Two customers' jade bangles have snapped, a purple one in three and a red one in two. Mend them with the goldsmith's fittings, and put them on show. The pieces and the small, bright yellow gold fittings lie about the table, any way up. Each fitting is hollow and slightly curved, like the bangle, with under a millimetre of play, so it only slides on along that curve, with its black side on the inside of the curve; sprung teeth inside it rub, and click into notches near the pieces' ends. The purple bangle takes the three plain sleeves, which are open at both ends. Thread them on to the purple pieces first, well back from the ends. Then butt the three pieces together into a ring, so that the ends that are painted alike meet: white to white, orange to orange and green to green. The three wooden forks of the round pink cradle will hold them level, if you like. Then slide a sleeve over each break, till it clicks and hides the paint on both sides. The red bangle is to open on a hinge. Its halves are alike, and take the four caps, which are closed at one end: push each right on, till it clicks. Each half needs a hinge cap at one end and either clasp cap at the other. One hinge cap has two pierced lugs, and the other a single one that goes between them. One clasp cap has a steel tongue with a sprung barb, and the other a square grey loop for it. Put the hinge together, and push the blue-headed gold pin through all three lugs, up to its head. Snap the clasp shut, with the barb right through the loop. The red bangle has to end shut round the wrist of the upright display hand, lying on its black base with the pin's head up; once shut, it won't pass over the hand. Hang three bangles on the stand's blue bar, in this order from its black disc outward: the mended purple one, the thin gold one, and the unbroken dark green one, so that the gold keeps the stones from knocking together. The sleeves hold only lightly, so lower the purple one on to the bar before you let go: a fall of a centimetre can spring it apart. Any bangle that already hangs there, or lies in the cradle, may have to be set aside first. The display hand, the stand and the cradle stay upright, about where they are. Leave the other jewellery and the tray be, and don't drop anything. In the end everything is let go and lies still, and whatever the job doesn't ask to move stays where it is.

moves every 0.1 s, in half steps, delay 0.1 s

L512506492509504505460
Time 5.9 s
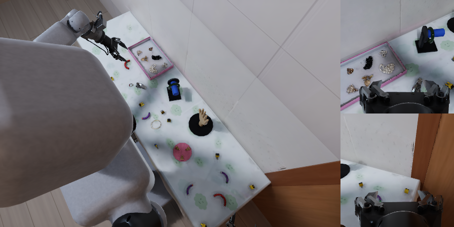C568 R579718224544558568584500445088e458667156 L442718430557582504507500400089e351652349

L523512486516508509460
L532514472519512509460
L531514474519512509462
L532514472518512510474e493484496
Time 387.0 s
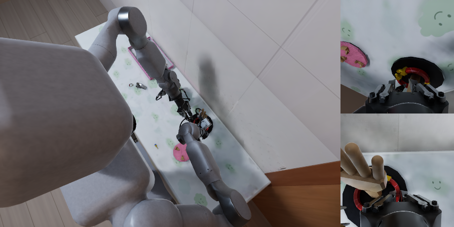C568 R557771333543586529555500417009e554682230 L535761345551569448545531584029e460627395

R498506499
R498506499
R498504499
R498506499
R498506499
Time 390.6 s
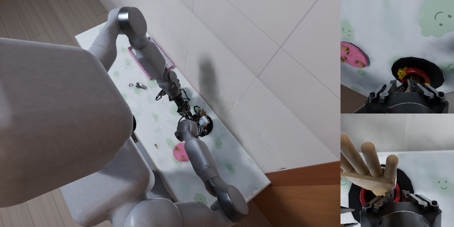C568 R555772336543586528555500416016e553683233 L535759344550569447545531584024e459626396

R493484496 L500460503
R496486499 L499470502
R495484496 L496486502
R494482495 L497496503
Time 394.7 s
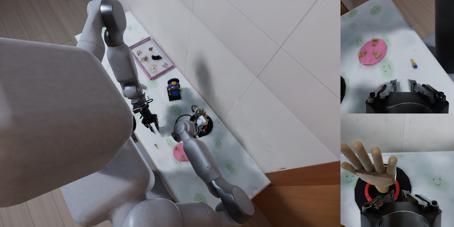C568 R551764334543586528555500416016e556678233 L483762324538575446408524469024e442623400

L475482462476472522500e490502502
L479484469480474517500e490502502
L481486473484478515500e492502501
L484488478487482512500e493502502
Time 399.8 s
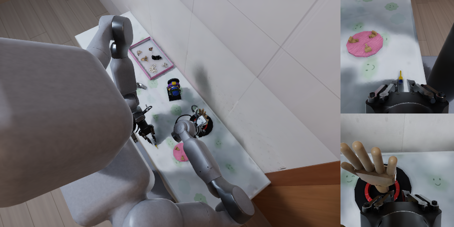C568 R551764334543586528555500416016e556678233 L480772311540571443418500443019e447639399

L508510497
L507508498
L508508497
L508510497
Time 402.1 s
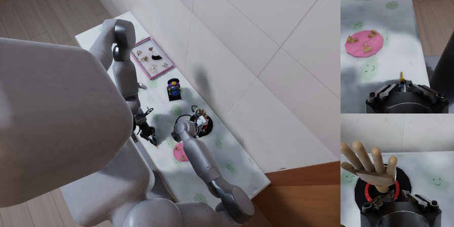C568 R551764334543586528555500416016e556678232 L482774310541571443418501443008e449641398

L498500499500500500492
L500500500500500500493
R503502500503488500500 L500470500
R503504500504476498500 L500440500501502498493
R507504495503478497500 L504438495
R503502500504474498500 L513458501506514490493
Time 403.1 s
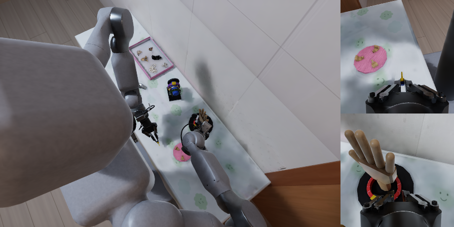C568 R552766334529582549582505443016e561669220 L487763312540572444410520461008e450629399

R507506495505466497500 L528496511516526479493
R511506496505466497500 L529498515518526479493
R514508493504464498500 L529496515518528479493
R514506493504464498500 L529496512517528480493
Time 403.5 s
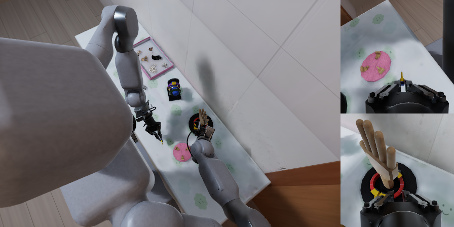C568 R552767334514579559595507468016e563662214 L492762314540573445409537483008e455626397

R517508493505466497500 L529498515518528479493
R512508495505466497500 L529496512517528478493
R515508495505466497500 L529496512517526478492
R517508496505466497500 L529498515518526479493
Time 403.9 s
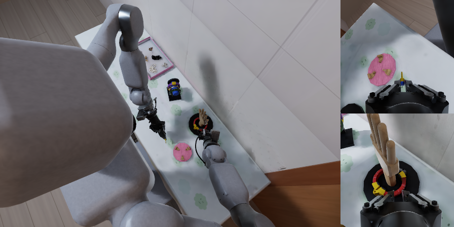C568 R553767334498576565600506495016e565657213 L498761317541574446415552507008e461623395

R518510494504466498500 L528498514517528480493
R517508496505466497500 L529496512518528479493
R515506497505466497500 L531496513517526478493
R513508498505466497500 L528496511516528479493
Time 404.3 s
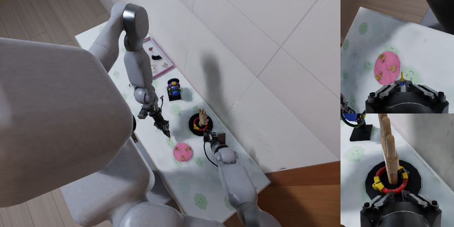C568 R554768333481573566597505522016e567654216 L503761319541574447427562530008e466621392

R517508499505466497500 L528498514518528479493
R515510497505466497500 L529496512518528479493
R518510497505466497500 L528496511518526479492
R515510497505464497500 L531496513517526478492
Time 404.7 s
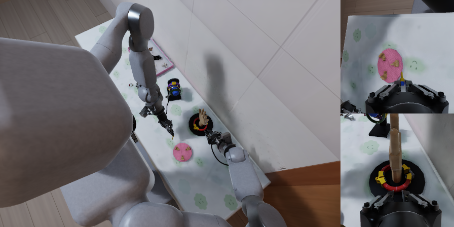C568 R555769332464570562588503547016e568654222 L509760322542575449446566552008e471618389

R518508497505466497500 L528496511516528479492
R517506499503482497500 L528498514518528479492
R514506499 L529496512518528479492
R501504498 L528496511517528480492
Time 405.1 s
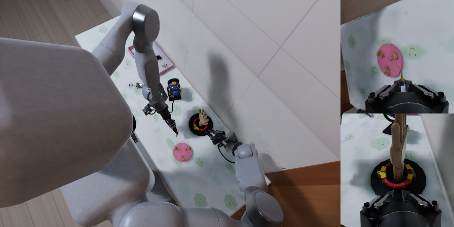C568 R558770332457569558580500560016e568655228 L514759325543574449468565569008e477616385

L529496512517528480492
L529496512517528478492
L529496512517528478492e509496492
L526498512517528480492e504498495
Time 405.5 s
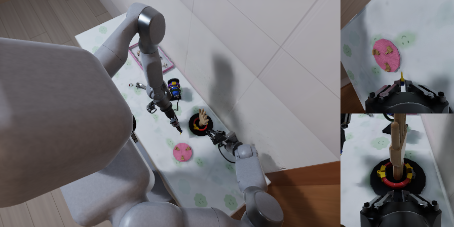C568 R558770332457569558580500560016e568655228 L519759327544574449494559581008e481614382

L532494512517526478492
L533494510517526478492
L528498511517526480492
L528498514518528479492e492502506
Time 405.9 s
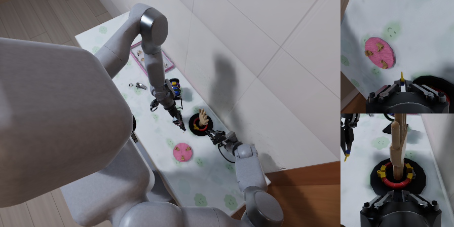C568 R558770332456569558580500560016e568655228 L525758330546573450519547586008e483614380

L528498514518528479492e481504516
L534494513516524479492
L533494508516526479492
L529496509518528479492e496504505
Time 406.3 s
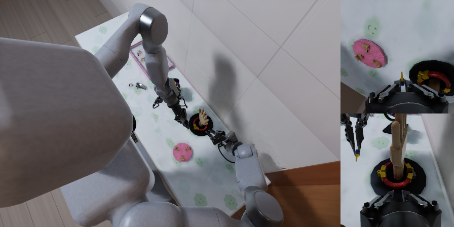C568 R557770332456569558580500560016e568655228 L531757332547572450542532585008e482614381

L528498514518528479492e487506512
L533494510514526478492
L532496509516526479492
L526504509517526480492e495510506
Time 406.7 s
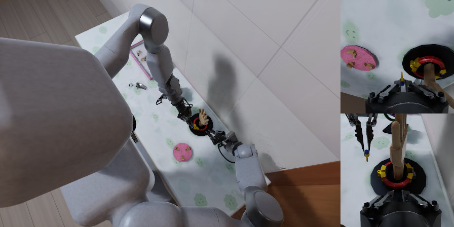C568 R557770332456569558580500560016e568655228 L537756335548571449562513577008e482614381

L522506508516524482492e483516517
L522502506509514487492
L513506501502506494492
L505512497e473524525
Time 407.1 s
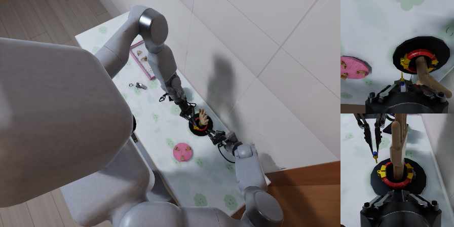C568 R557770332456569558580500560016e568655228 L540758337549571450572501570008e481617382

L500514494e464528532
L505506494
L505508494500502497492
L503510497e477522517
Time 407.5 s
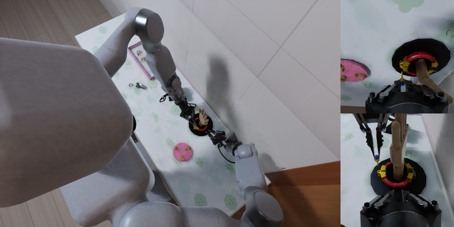C568 R557770332456569558580500560016e568655228 L540760337549571449572500569008e477621386

L501510496e470524522
L504502495
L504498493
L501500496
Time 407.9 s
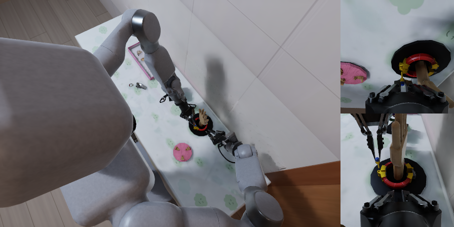C568 R557770332456569558580500560016e568655228 L540761337549571449572500569008e474623388

hold
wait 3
L501504498
L501508498
L501510498
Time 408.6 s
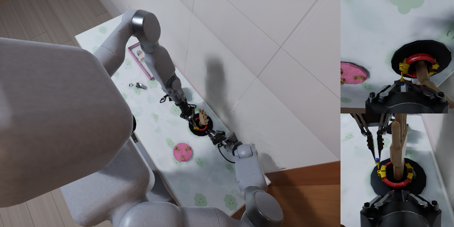C568 R557770332456569558580500560016e568655228 L540762337549571449572500569008e473624388

L501508496498500499492e478522513
L501504496e477518514
L502500501
hold
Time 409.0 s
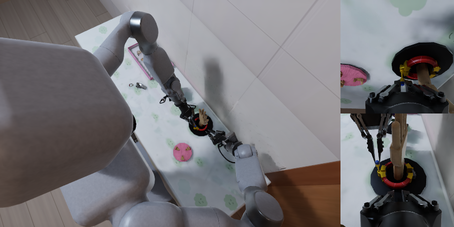C568 R557770332456569558580500560016e568655228 L540763336549570449572500569008e471627390

hold
L501502498
L501504498
L500506497
L500506497e485514508
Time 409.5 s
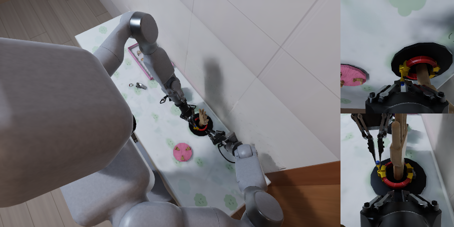C568 R557770332456569558580500560016e568655228 L540764337549571449572500569008e471628390

L498504499e481514510
L499502502
hold
hold
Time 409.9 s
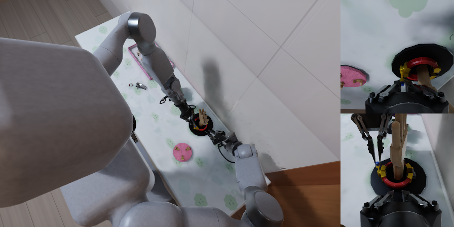C568 R557770332456569558580500560016e568655228 L540764337549570449572500569008e469629391

L500504500
L500508500
L500510500
L500510497e489516506
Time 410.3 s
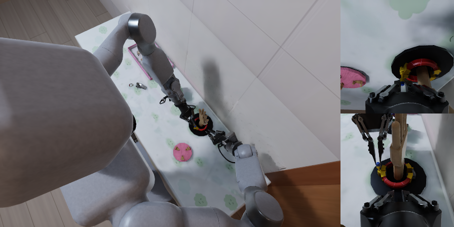C568 R557770332456569558580500560016e568655228 L540766337549570449572500569009e469630391

L500508497e486516507
L501506498
L501508498
L500508500
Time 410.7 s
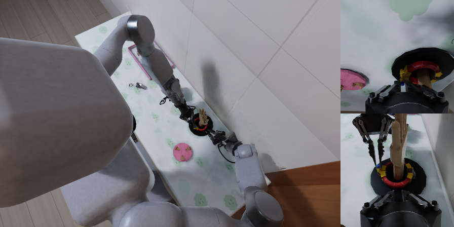C568 R557770332456569558580500560016e568655228 L540767337549570449572500569009e467633392

L501508498
L501508498
L500506497e493510502
L500500500
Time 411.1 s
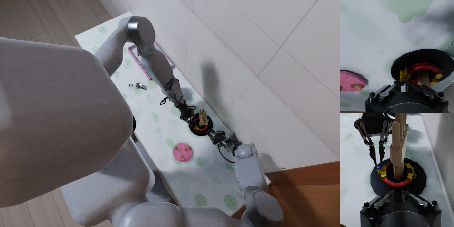C568 R557770332456569558580500560016e568655228 L541768337549570449572499569009e467634392

L500500500
hold
hold
L500500500500500500514
L500500500500500500510
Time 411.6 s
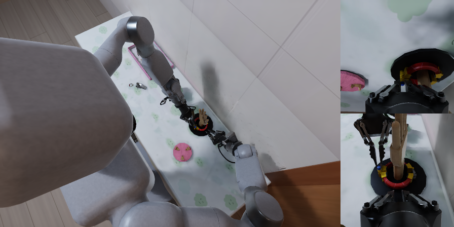C568 R557770332456569558580500560016e568655228 L541768337549570449572500569010e467634392

L500500500500500500508
hold
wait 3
L484480515
L474462527
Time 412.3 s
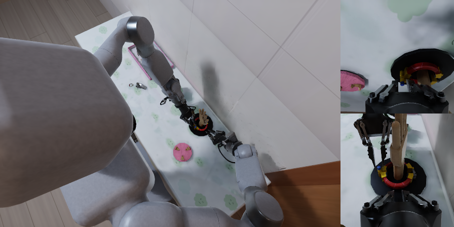C568 R557770332456569558580500560016e568655228 L540767338549570448572500569017e465633393

L476464524
L488464508
L493462499
L497464500
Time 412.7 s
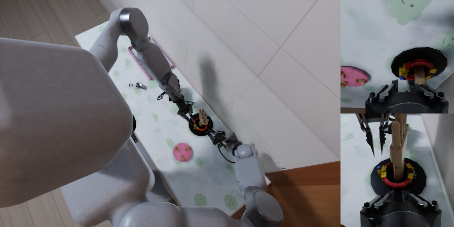C568 R557770332456569558580500560016e568655228 L537759341549570449572499569017e461626395

L497472497
L496478499
L496480499
L497484500
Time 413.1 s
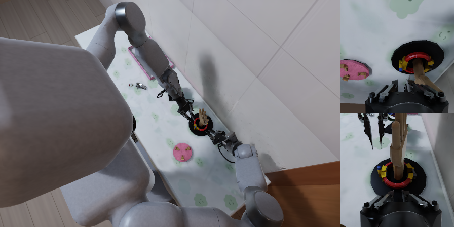C568 R557770332456569558580500560016e568655228 L537754341549570449572499569017e459622396

L498488499
L497490497
L496490499
L496488499
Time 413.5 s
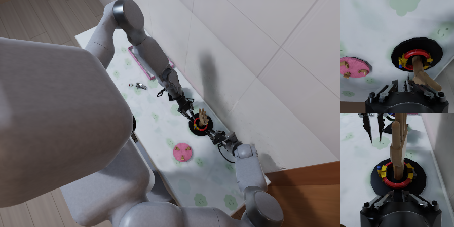C568 R557770332456569558580500560016e568655228 L537752341549570449572499569017e458620396

L497490500
L497496497
hold
hold
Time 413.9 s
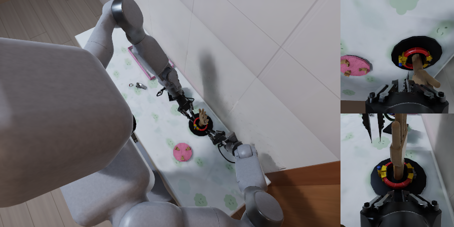C568 R557770332456569558580500560016e568655228 L536751341549570449572500569017e460619395

hold
L495514503502502504500e515500495
L491546516507504514500e557498478
L493578536514508520500e604498450
L503588555521510521500e629498427
L518576568527512518500e627500414
